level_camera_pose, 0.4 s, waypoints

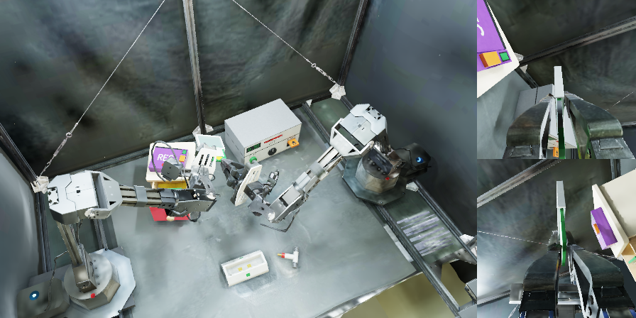R -41 878 654, -60 0 80, -31 92 -23, 4. L -104 868 702, -14 22 96, 31 -91 26, 10. Camera 1075, 0 80 61, 100 0 0
R490719414440500580469592477004 L474717426486522596531409526010

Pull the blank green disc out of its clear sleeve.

R490719408438501578470592475000 L475718426488522597533409524000
